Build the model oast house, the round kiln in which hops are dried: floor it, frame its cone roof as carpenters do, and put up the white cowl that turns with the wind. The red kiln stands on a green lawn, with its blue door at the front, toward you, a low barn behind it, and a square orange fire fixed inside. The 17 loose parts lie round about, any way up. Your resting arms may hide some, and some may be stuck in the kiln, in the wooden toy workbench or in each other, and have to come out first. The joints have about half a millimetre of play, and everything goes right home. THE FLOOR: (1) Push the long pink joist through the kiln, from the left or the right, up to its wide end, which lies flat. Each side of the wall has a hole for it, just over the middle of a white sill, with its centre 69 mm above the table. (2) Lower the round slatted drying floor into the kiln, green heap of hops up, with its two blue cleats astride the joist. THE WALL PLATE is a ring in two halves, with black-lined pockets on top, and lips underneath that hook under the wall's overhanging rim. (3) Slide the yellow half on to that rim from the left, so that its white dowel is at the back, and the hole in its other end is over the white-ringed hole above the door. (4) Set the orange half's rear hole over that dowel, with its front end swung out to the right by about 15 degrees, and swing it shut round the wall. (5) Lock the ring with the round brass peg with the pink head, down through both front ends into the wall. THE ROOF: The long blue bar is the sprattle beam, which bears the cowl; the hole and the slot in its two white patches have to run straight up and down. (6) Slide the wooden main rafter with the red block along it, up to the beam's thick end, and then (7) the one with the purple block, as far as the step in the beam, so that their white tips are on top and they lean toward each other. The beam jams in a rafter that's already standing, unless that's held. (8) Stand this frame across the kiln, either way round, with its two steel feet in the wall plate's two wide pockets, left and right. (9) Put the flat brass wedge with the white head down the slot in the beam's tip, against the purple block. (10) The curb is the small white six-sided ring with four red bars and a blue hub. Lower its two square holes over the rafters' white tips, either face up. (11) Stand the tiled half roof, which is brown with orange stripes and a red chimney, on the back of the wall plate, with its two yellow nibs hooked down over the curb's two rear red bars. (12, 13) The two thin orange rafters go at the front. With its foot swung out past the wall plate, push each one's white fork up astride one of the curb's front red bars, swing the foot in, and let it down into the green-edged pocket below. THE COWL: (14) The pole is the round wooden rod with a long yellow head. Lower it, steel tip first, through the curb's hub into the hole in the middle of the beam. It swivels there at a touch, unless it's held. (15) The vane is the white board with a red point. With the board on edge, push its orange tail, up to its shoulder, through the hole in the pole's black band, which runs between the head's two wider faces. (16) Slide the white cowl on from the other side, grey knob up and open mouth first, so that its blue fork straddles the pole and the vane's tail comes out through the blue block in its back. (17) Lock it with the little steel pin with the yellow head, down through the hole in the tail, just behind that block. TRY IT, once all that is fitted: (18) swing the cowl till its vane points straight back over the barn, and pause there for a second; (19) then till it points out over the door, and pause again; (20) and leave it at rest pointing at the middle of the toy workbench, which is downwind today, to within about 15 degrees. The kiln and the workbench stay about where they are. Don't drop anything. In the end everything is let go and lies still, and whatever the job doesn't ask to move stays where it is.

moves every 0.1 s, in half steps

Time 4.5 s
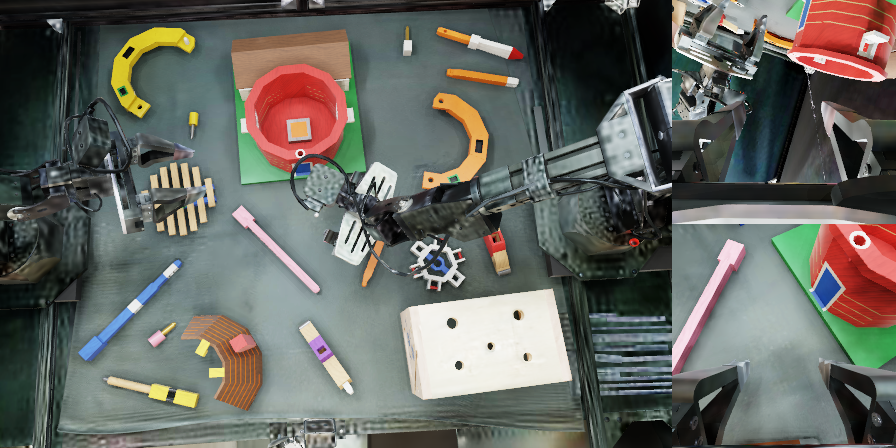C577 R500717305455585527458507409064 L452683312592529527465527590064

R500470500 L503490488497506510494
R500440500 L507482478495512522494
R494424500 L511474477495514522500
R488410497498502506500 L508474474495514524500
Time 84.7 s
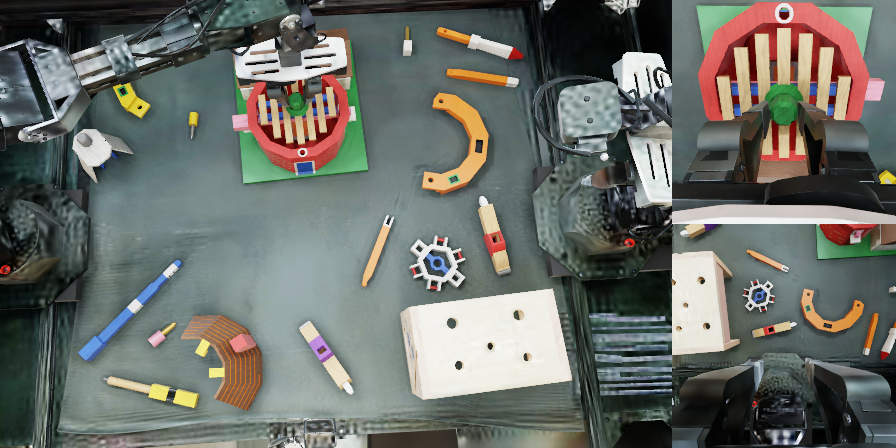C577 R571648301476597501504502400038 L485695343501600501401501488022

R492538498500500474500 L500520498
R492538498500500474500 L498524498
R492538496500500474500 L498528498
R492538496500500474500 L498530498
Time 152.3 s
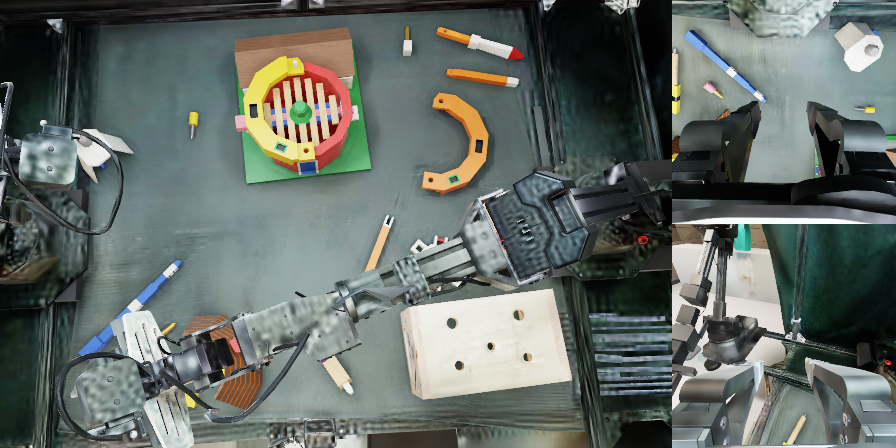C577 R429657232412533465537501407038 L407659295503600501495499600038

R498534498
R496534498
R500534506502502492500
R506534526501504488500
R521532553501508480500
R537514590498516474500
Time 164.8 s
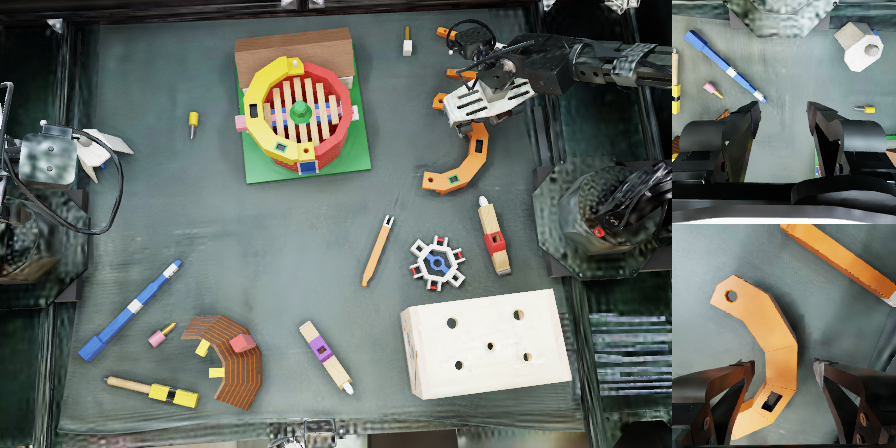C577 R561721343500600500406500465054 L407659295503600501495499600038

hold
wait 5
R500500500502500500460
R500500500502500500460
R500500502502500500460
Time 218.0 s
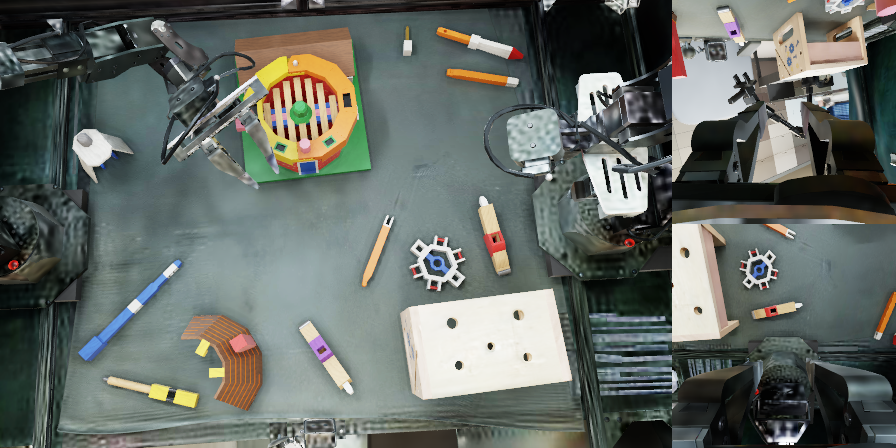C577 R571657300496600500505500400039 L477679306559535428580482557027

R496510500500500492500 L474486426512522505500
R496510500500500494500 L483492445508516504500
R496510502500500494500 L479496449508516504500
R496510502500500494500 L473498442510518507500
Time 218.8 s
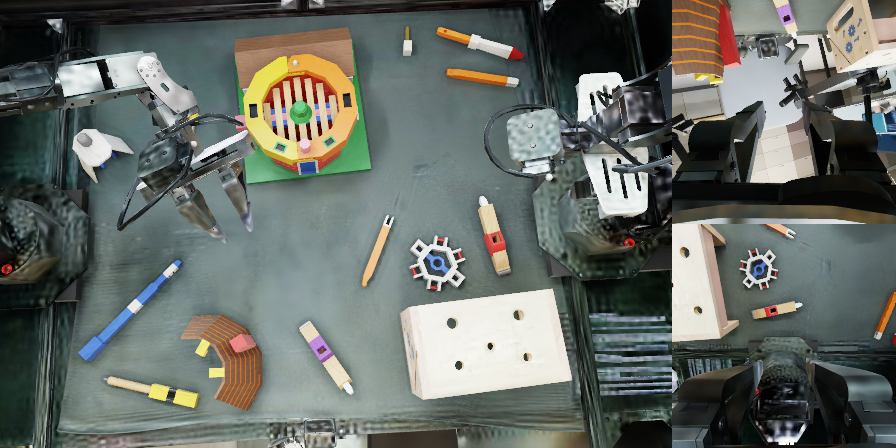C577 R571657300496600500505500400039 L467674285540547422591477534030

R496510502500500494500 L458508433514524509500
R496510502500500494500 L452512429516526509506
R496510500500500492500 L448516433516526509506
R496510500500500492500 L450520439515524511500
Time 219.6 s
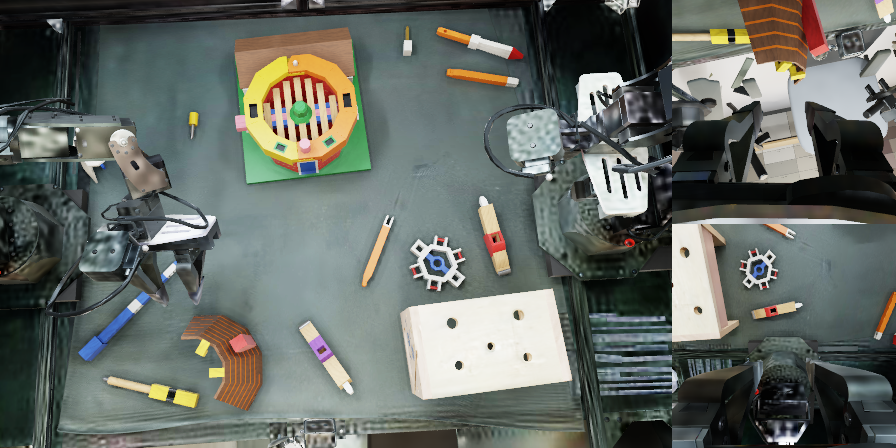C577 R571657300496600500505500400039 L449678263512565425598481499035

R496510500500500492500 L440536458519524509500
R496510500500500492500 L446534465517522509500
R496510500500500492500 L444538469519522509506
R496510502500500494500 L440542470523524511506
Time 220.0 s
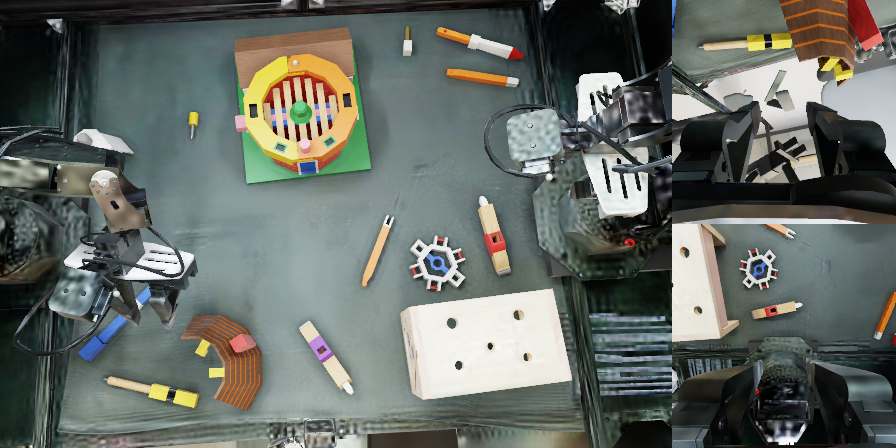C577 R571657300496600500505500400039 L440682257501572431598484485037

R496510502500500494500 L447538475519520509500
R496510502500500494500 L445542479522522507500
R494510500500500494500 L439548484524524507500
R496510500500500492500 L451542487520522507500
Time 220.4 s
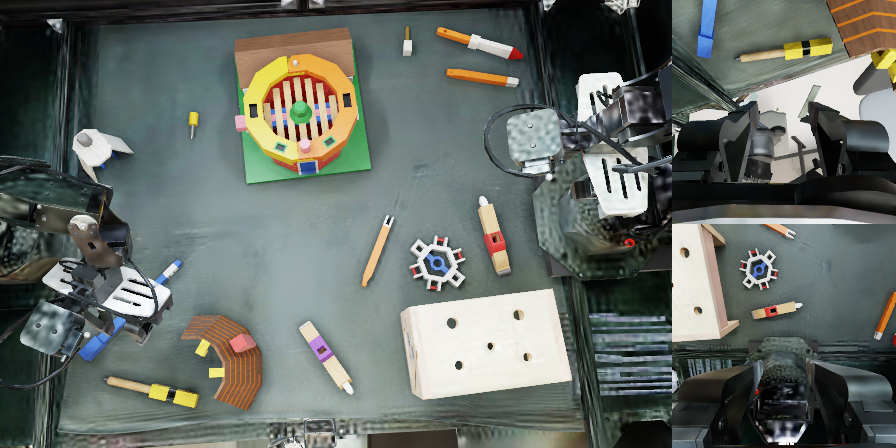C577 R571657300496600500505500400039 L428688253488581443594490467040

R496510500500500492500 L448544491522524505500
R496510502500500494500 L442548497526524504500
R496510502500500494500 L454540495520520503500
R496510502500500494500 L452544499522522499500
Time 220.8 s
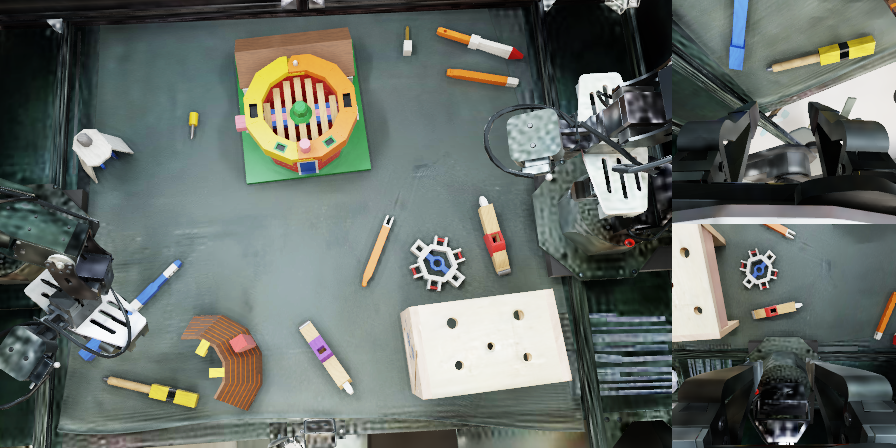C577 R571657300496600500505500400039 L419694251482587455588494453040

R496510500500500492500 L448550505526526498500
R496510500500498492500 L439558508530532494500
R496510500500500494500 L443556511529532490500
R496510502500500494500 L465540510520522493500
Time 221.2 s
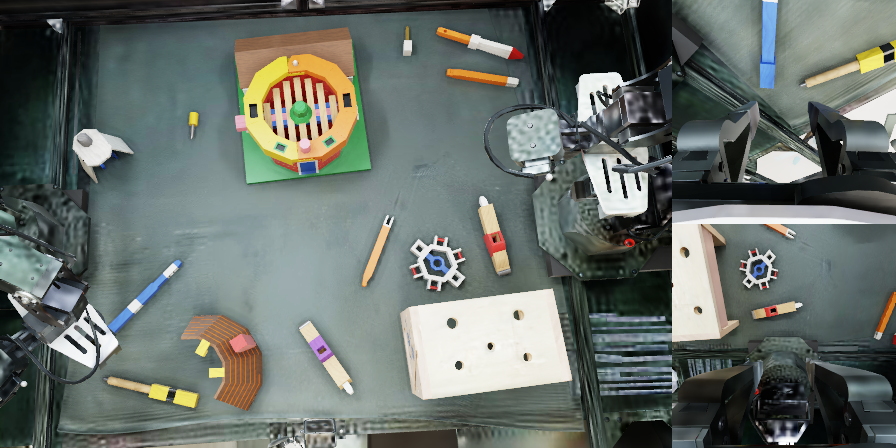C577 R571657300496600500505500400039 L409701252481594472578497438040

R496510502500500492500 L478540507514514495500
R496510502500500492500 L484542505510510499500
R496510500500500494500 L484544501508508498500
R496510500500500494500 L488532501508506500500
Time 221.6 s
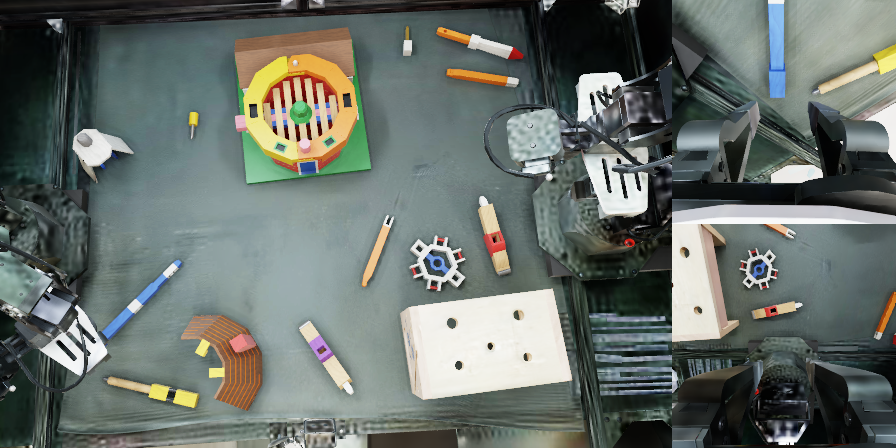C577 R571657300496600500505500400039 L407706252483596476574497433040

R496510500500500494500 L492530502506502502500
R496510502500500492500 L494530500506500504500
R496510502500500492500 L494530500506498504500
R496510500500498494500 L494530498504500504500
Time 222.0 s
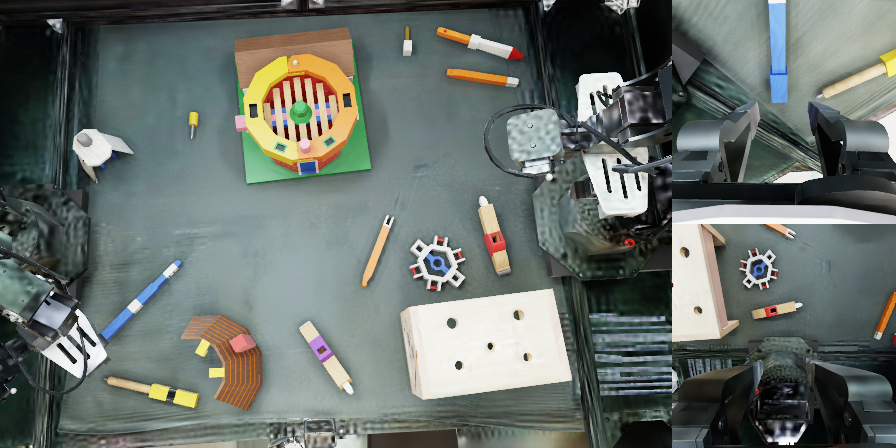C577 R571657300496600500505500400039 L406709252483596478573497432040

R496510500500498494500 L496528498
R496510500500500494500 L496528500
R496510502500500492500 L494526500504500504500
R496510502500500492500 L494520502504500504500
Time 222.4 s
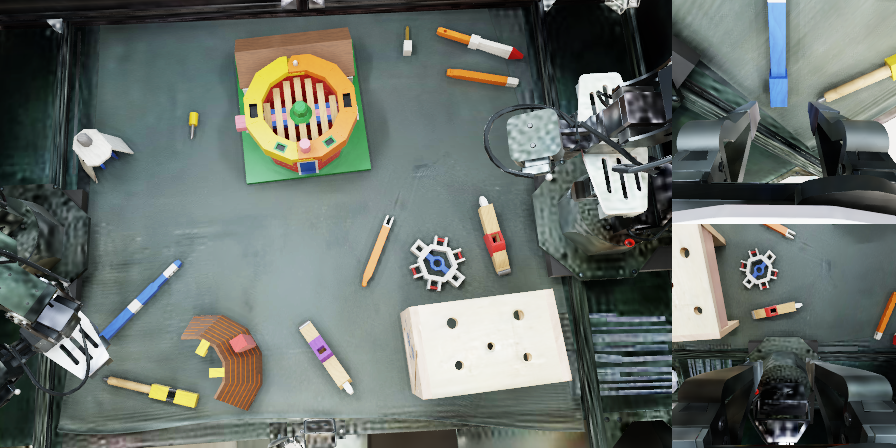C577 R571657300496600500505500400039 L405712251483596477574497432040

R496510502500500494500 L496514502504500504500
R496510500500500494500 L498512502504500504500
R496510500500500494500 L498512502504500504500
R496510500500500492500 L498512502504500504500
R496510502500500492500 L498512502504500504500
R496510502500500492500 L498512504504500504500
R496510502500500494500 L498512504504500504500
R496510500500500494500 L498512504504500504500
R496510500500500494500 L496512502504500504500
R496510500500500492500 L498512502504500504500
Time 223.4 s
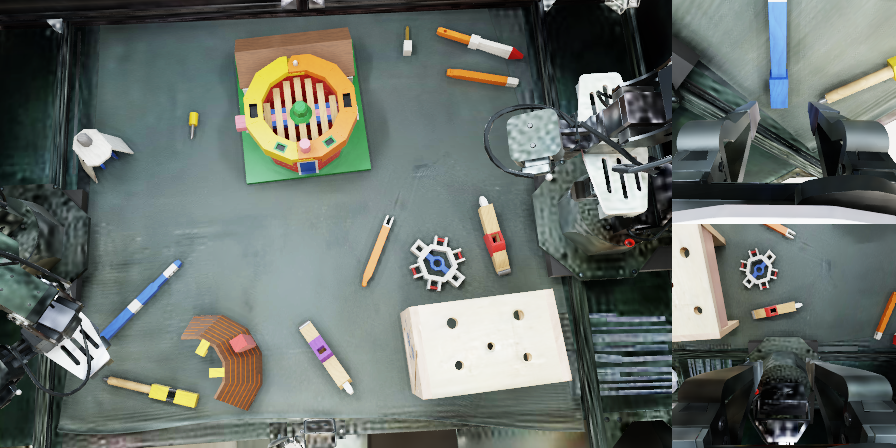C577 R571657300496600500505500400039 L405712251483596477574497432040

R496510502500500492500 L498508502
R496510502500500494500 L498508502
R496510502500500494500 L498506502
R496510500500498494500 L498506502
R496510500500500492500 L498506502
R496510500500500492500 L498506502
R496510502500500492500 L498506502
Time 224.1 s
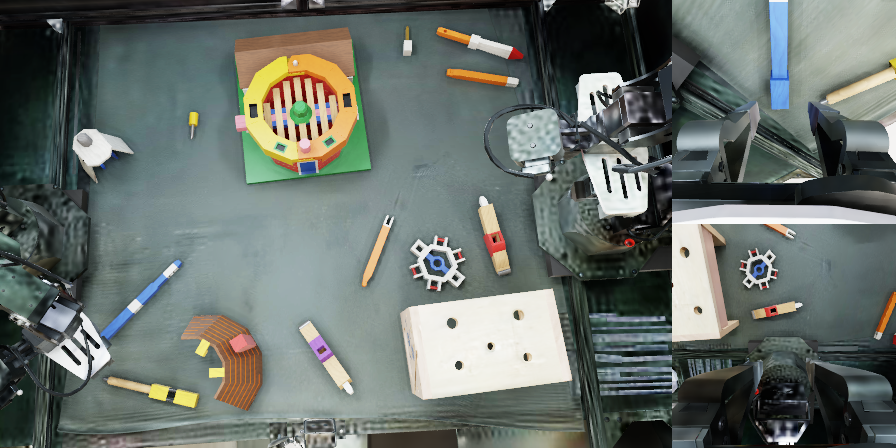C577 R571657300496600500505500400039 L405713251482596478574498432040

R496510502500500494500 L498506502
R496510502500500494500
R496510500500500494500
R496510500500500492500
R496510500500500492500
R496510502500500494500 L498514498
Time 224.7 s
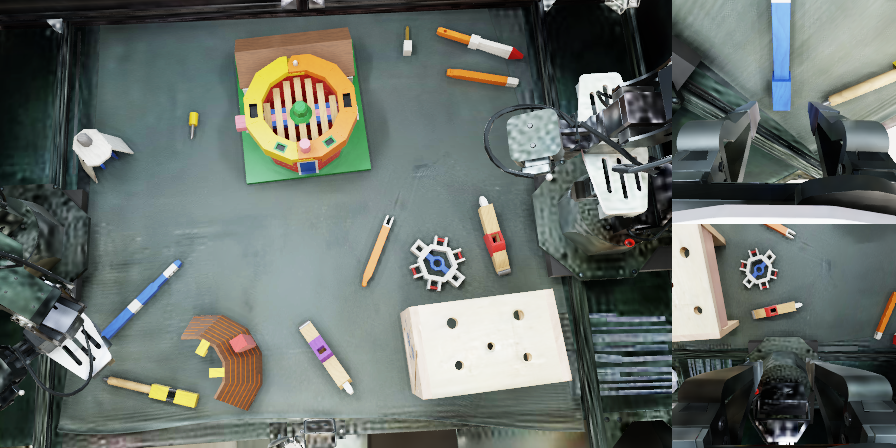C577 R571657300496600500505500400039 L405714251481596479574499432040

R496510502500500494500 L494528494
R496510500500498494500 L492534494
R496510500500498492500 L492530492
R496510500500500492500 L494524494
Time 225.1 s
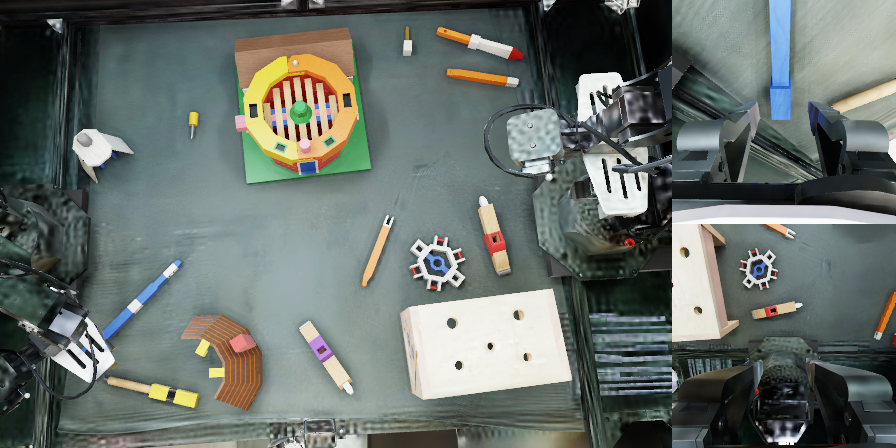C577 R571657300496600500505500400039 L404719250481596479574499432040

R496510502500500494500 L496516496
R496510502500500494500 L496514498
R496510502500500494500 L496514498
R496510500500500492500 L496516498
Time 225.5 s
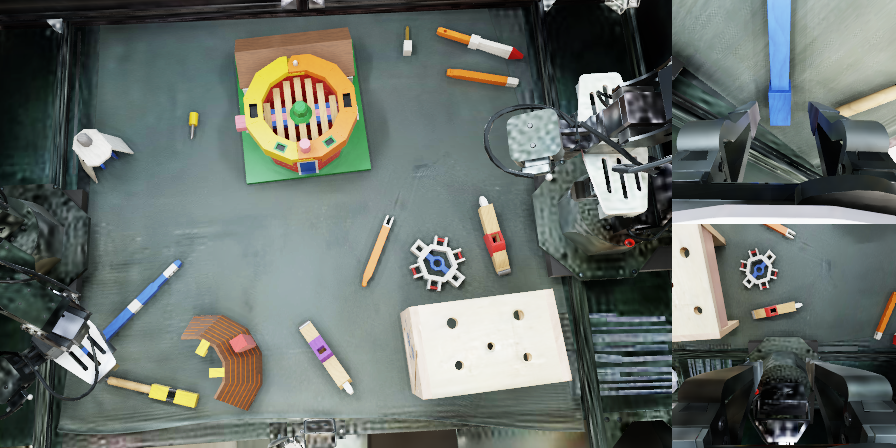C577 R571657300496600500505500400039 L403721250481596479574499432040

R496510500500500492500 L496516498
R496510500500500494500 L496514498
R496510502500500494500 L498508498
R496510502500500494500 L498504498
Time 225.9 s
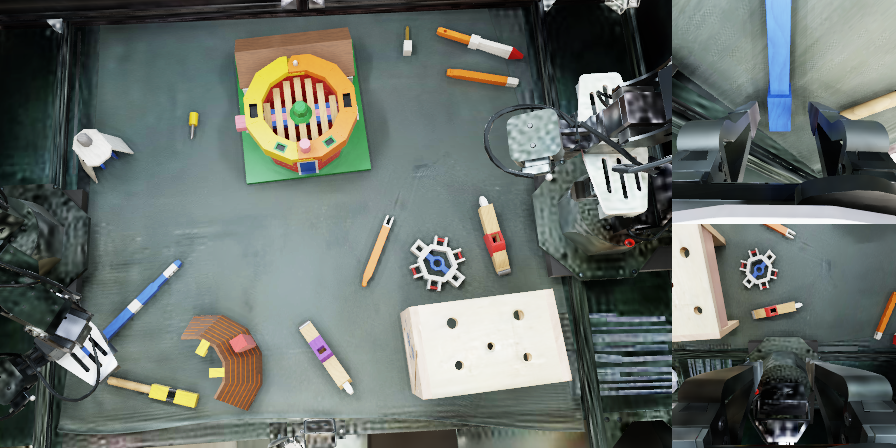C577 R571657300496600500505500400039 L403723249481596479574499432040

R496510500500500492500
R496510500500500492500
R496510500500498494500
R496510502500500494500
R496510502500500494500
R496510502500500492500
R496510500500500492500
R496510500500500494500
R496510500500500494500
R496510502500500494500
R496510502500500492500
R496510500500500492500
R496510500500500494500
R496510500500498494500
R496510502500500494500
R496510502500500492500 L500500502500500500460
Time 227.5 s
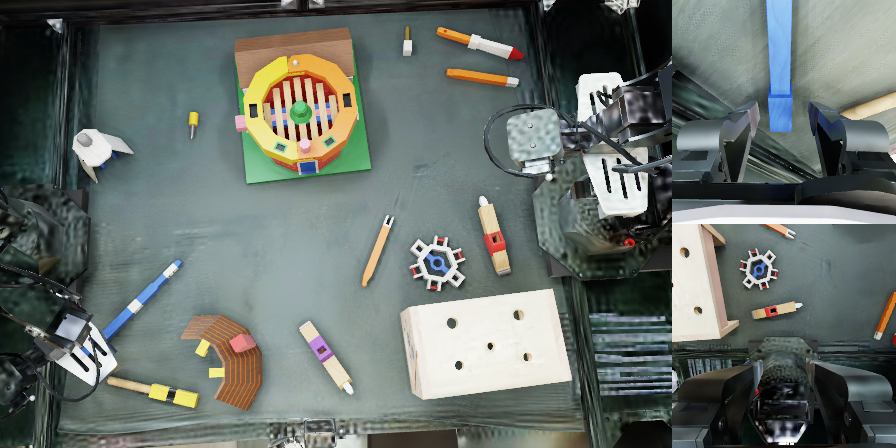C577 R571657300496600500505500400039 L403723249481596479574499432034

R496510500500500492500 L500500502500500500460
R496510500500500494500 L500500500500500500473
R496510500500500494500 L500500500500500500483
R496510502500500492500 L500500500500500500483
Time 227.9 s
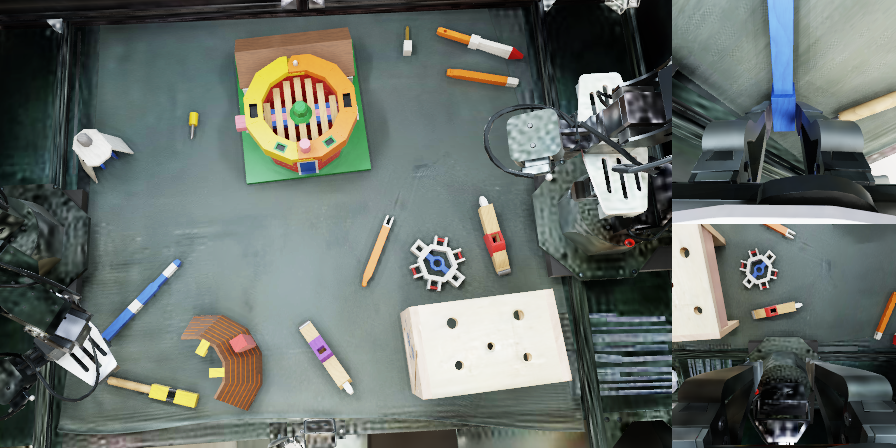C577 R571657300496600500505500400039 L403723249481596479573499432017

R496510502500500492500 L500500500500500500483
R496510502500500494500
R496510500500500494500
R496510500500500494500
R496510500500500492500
R496510502500500492500
R496510502500500492500
R496510502500500494500
R496510500500500494500
R496510500500500494500
R496510500500500492500
R496510502500500492500
R496510502500500492500
R496510502500500494500
R488532499495514488500 L500482500
R478554499489526481500 L500466500
R474564500487536477500 L502446498
R478566503485540475500 L506434496
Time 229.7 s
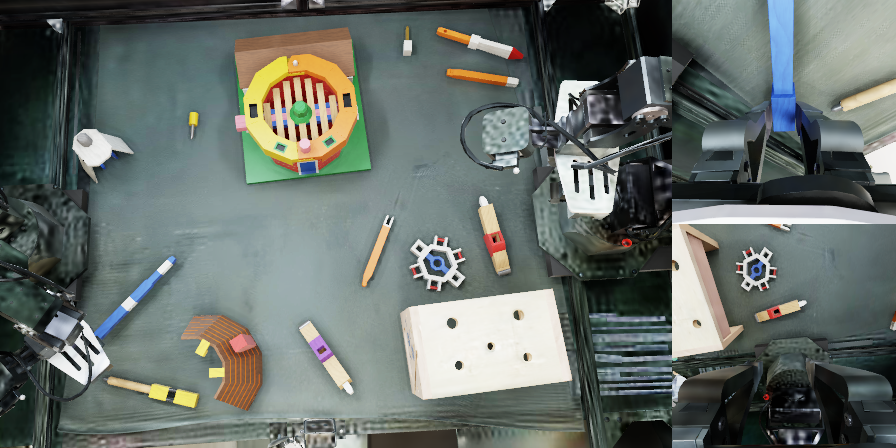C577 R568664300503600495490495401039 L402718250480596479573500432017

R484560503485540477505 L523432509508506498490
R488558503485540477505 L541432522518512499490
R492542502489528483500 L539452520516510499490
R496538502489526483500 L548462529520508497490
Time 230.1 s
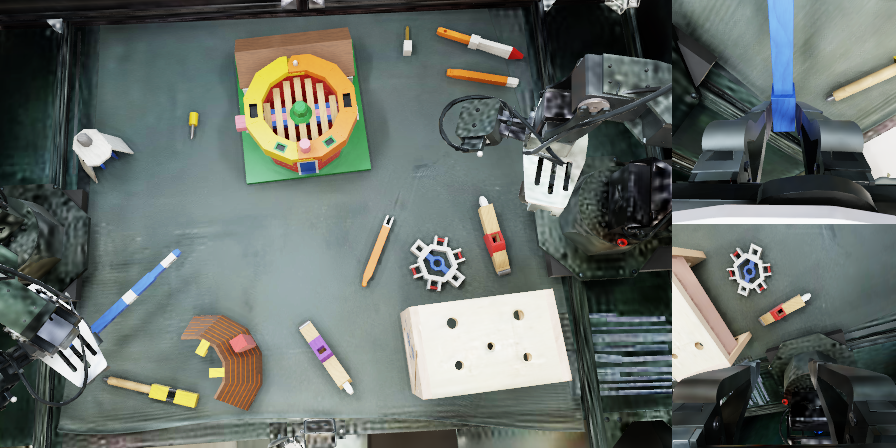C577 R566672301510599486470490405044 L406708253479597489568507427017

R496540502489528483500 L558464537526510498490
R496538504489526483500 L558468537524508497490
R498540504489526483500 L560468542526506498490
R498540502489530483500 L563466546530506496490
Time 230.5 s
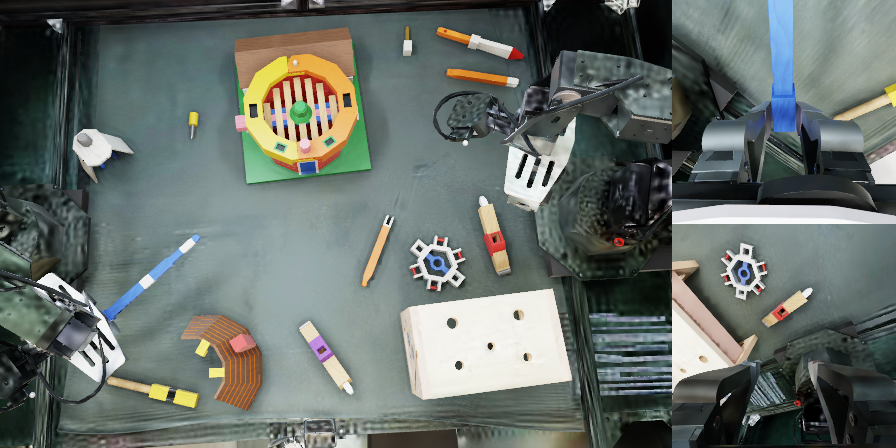C577 R565677301513597479455487412044 L414703260479598506564518425017

R498538502489528485500 L562468544528506496490
R498540502489528485500 L561466546528504498490
R496540504489530483500 L567464548530502496490
R498538502489528483500 L563464546528502496490
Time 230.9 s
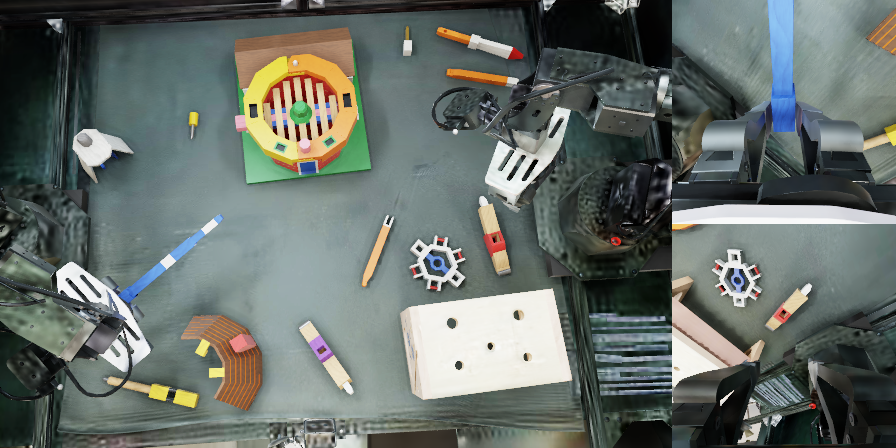C577 R565682301515595472440486421044 L423698268480595524561531428017

R500542502489528483500 L565464548528502496490
R500544502487530483500 L567460550532502496490
R500542502489528483500 L561464546528502496490
R500544502489530483505 L561462548530500494490
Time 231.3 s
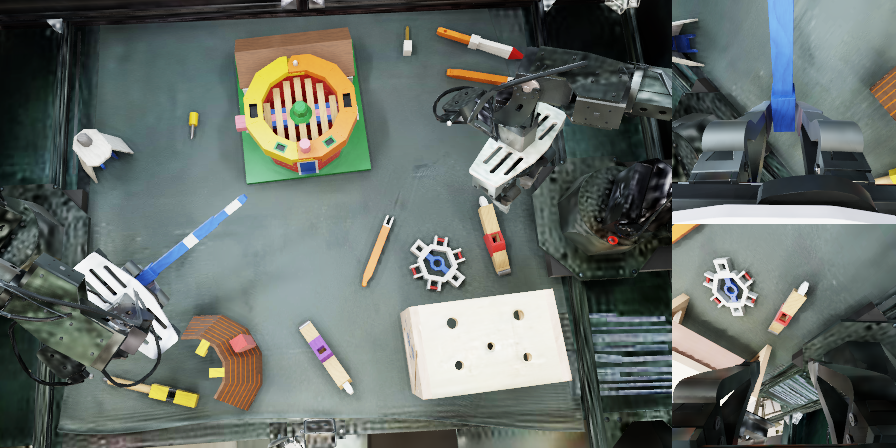C577 R564688302516592465427487433045 L432693276481589541560544433017

R500546502489530483505 L565460552532500494490
R500542502489528485500 L559462546528498494490
R502546500489530483500 L559460548530498496490
R504552500489532481500 L565458550534498494490
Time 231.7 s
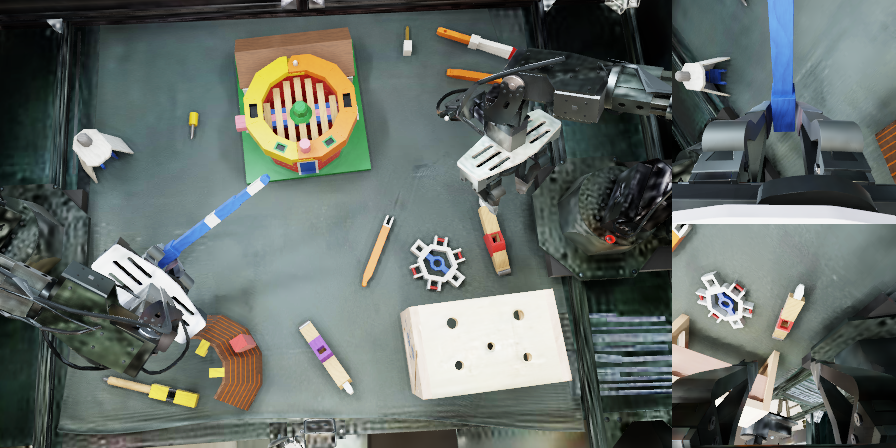C577 R563695302516589458416490447048 L442688284482580557561555443017

R504546500491528485500 L554464543530498496490
R504552500489530483500 L556460543530498496490
R506560498489534481500 L561456548536496494490
R508548498491528483500 L548464541528496496490
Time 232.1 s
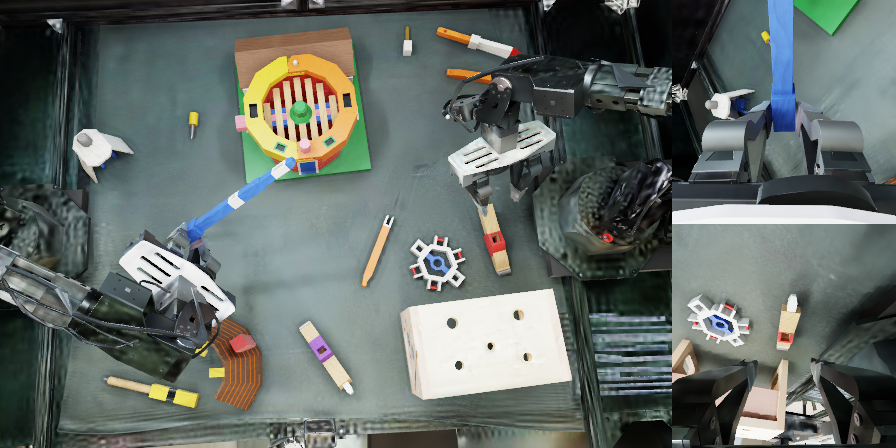C577 R563702303514587452408494461048 L449684290481569570561564453017

R511548491493520486500 L550462541530496494490
R515556481493516488500 L555456545536496494490
R518562473493510490500 L561452550544494495490
R518556469494506492500 L557454547542494494490
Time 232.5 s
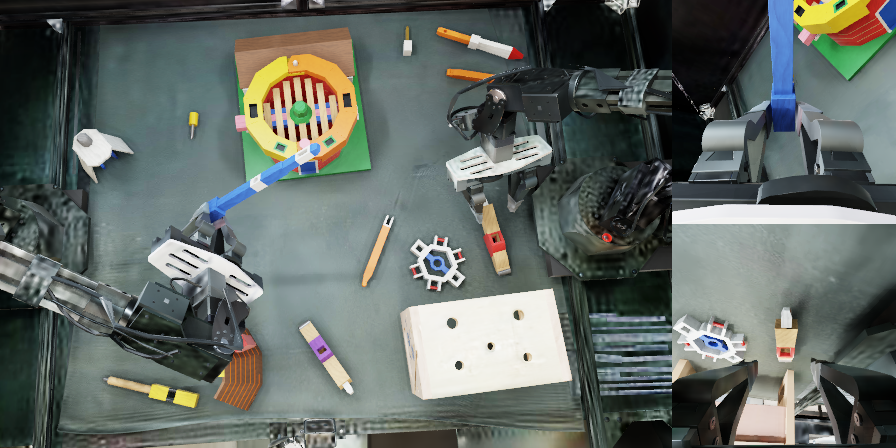C577 R564710301513585449404497471048 L457679296480553583562572469017

R516540473494500492500 L542464535530496496490
R513522481496498494500 L536468528526496496490
R513512489496500496500 L533468526526496496490
R512508493496500496500 L531470524526496496490
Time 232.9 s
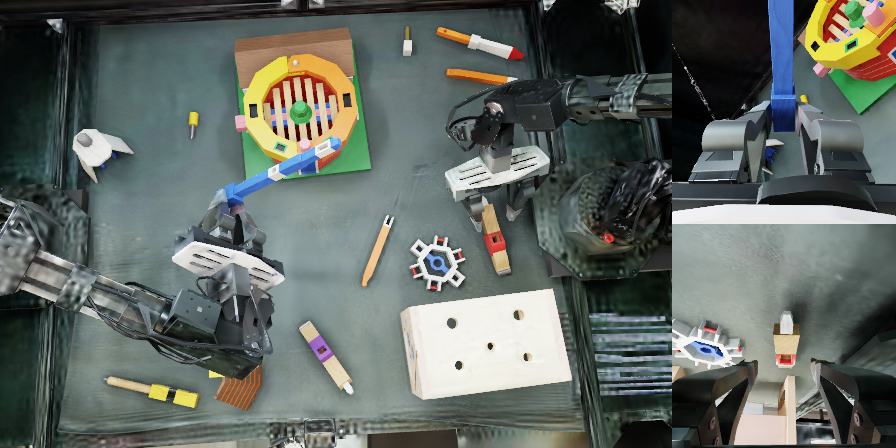C577 R564714299514585449404498472048 L464676301478535591562577485017

R510506493496500496500 L525472521520496495490
R510506493496500496500 L521476517518498497490
R510506495496500496500 L521478517518496497490
R510506495496500496500 L521480515518498497490
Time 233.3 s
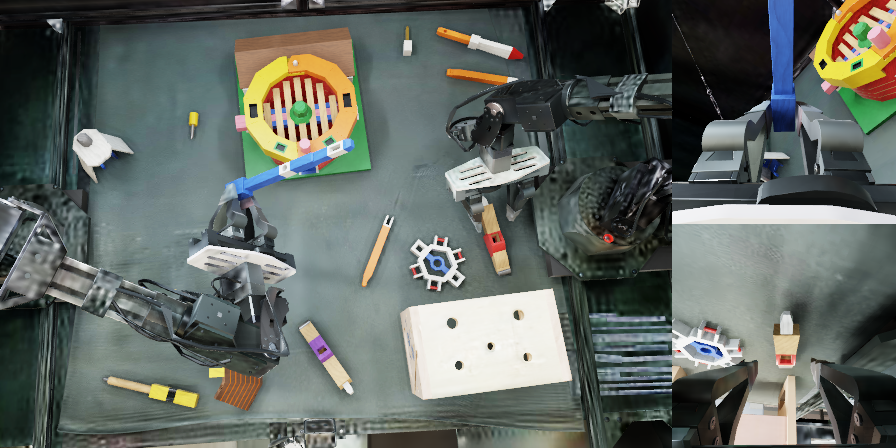C577 R564714299513585449404498472048 L467675303477525594561579494017

R510506493496500496500 L519480517518496497490
R510506495496498496500 L519480515518498497490
R510504493496498496500 L515480515514498497490
R512506493496500494500 L511480511506498494490
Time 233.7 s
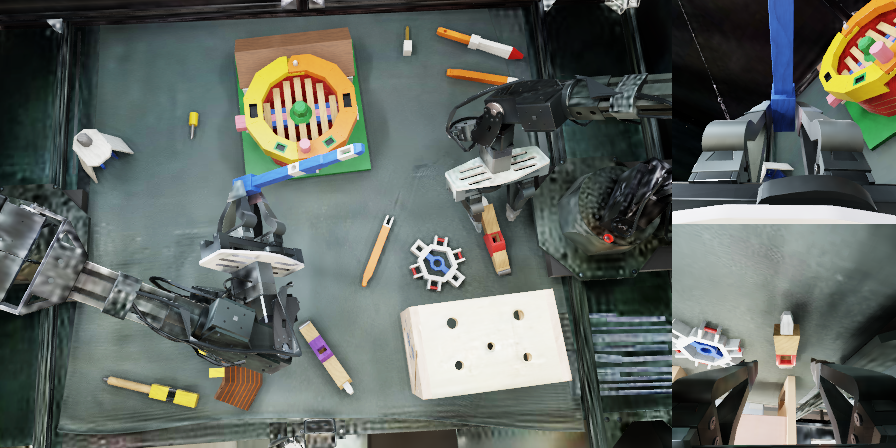C577 R564714299513585449404498472048 L469674304476516596560580502017

R510506495496500496500 L508480508502498494490
R510506495496500496500 L506480506502498494490
R510504495496500494500 L504482508
R510504493496500494500 L504482506
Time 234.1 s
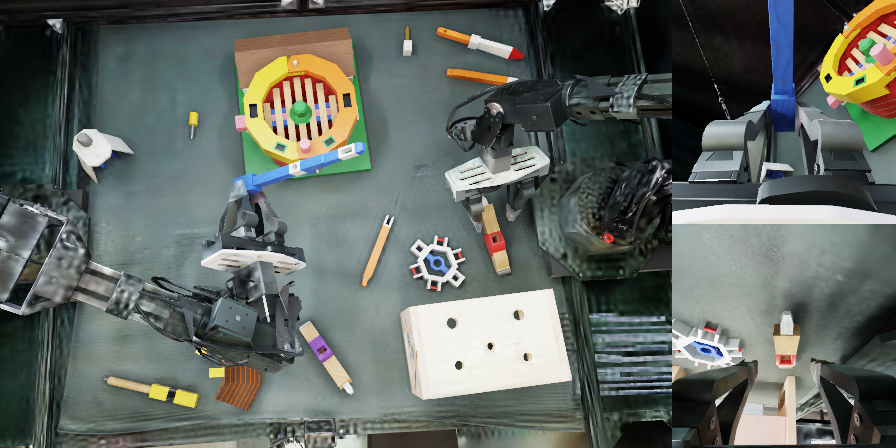C577 R564714299513585449404498472048 L470674305475516596560580502017

R510506495496500496500 L504482506
R510506495496500496500 L504482508
R510506495496500496500 L504482508
R510504493496500494500 L504482508
R510504493496500494500 L504482508
R510506495496498496500 L504480508
R510506495496500496500 L504482506
R510506495496500496500 L504482506
R513516487496500496500 L504482506
R515528479496500494500 L504482508
R518534475496498494500 L504482508
R516532475496498496500 L504484506
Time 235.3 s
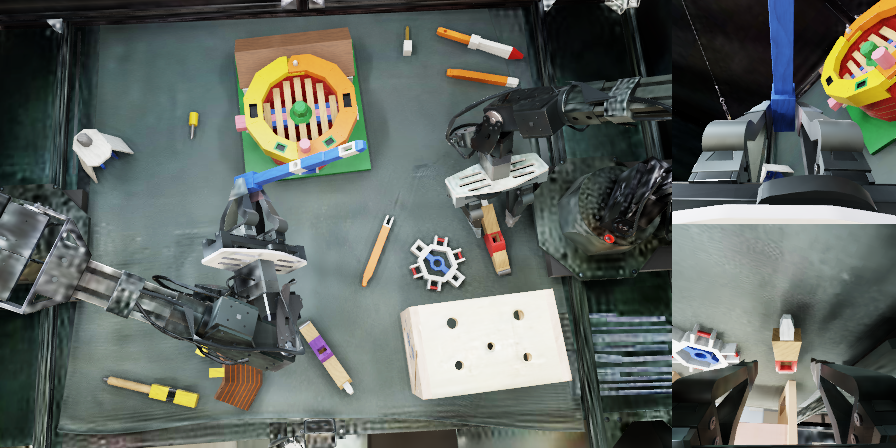C577 R565717297513585449404498472048 L470674305475515596561579503017

R517528477494498496500 L502486502
R515520483494500494500 L502488502
R515518485496500494500 L502488502
R515518485496500494500 L500488502
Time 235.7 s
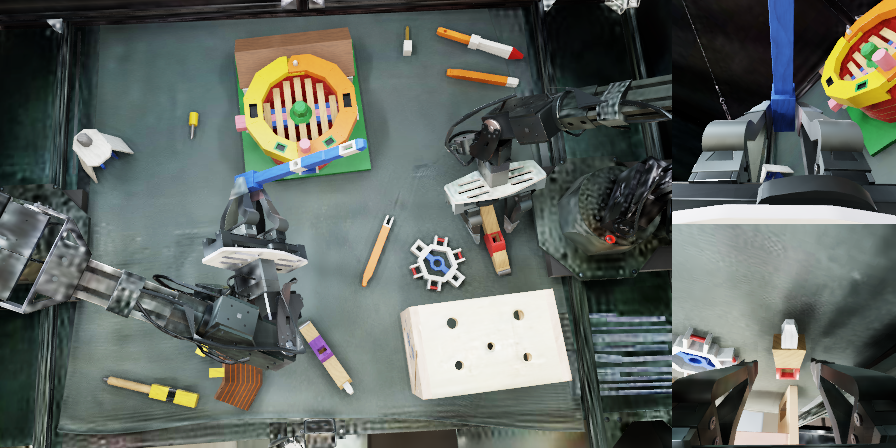C577 R565720295513585449404498472048 L470673305475515596561579503017

R517520483496500494500 L500488502
R517520483496500494500 L500488502
R517518483496498494500 L500488502
R517514487496498494500 L500488502
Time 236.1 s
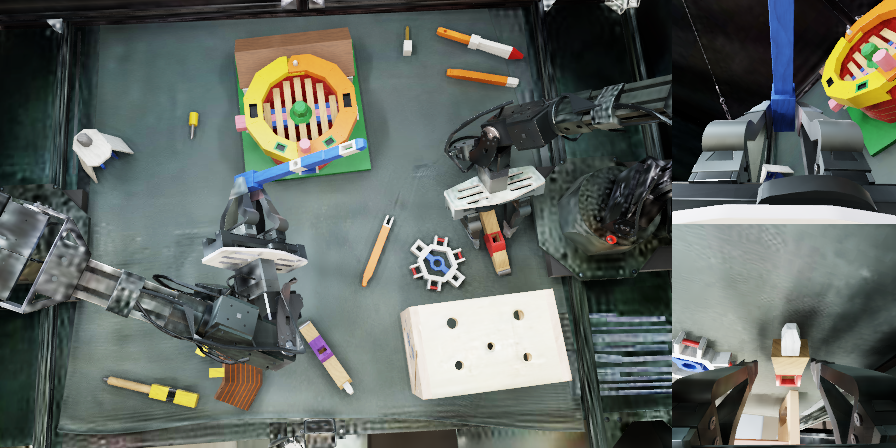C577 R565722293513585449404498472048 L470673305475515596561579503017

R517510491496498496500 L502490502
R517506491496500496500 L500494502
R514506493496500494500
R514504493496500494500
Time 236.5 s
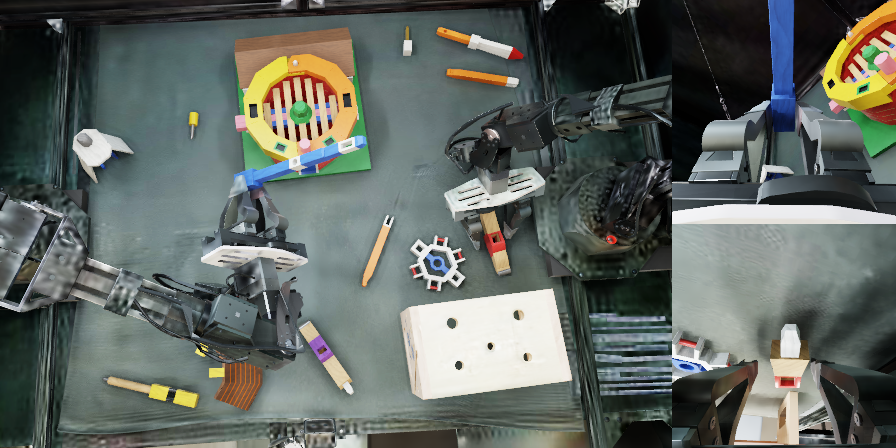C577 R565723293513585449404498472048 L470672305475516596562578503017

R514506493496500494500
R514506493496500494500
R514506493496500494500
R514506493496500494500
R514506493496500494500
R514504493496500494500
R514504493496500494500
R512504495
R512504495
R510504495
R510504495
R510504495
R510504495
R510502495
R508502494
R508502494
R510504497
R508502496
R508502496
R510504495
R510502495
R508502496
R508502496
R508504496
R510504495
R510502495
R508502496
R508502496
R508502496
R510504497
R510504495
R510502495
R508502496
R508502496
R508502496
R510504497
R510502495
R508502496
R508502496
R508502496
R510504497
R510504497
R512504493
R517504489
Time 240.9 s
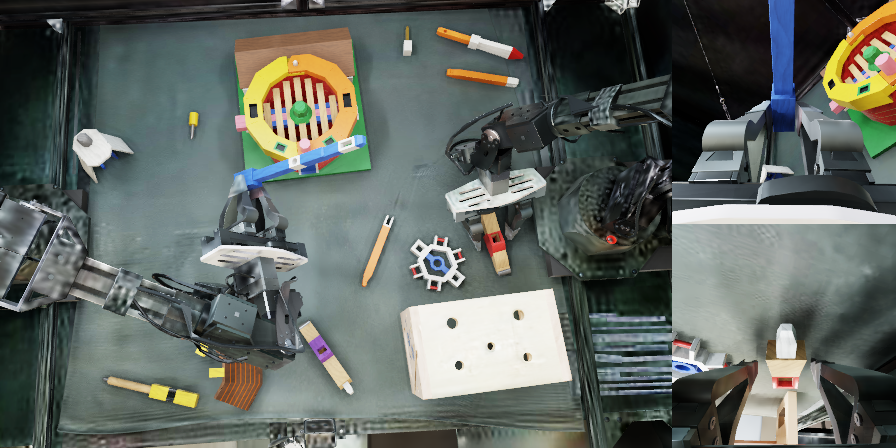C577 R566723293514584448404499472048 L470672306475516596562578503017

R515504489
R510502493
R508502494
R508502494
R508502494
R508502496
R508502496
R508502496
R508502496
R508502496
R508502496
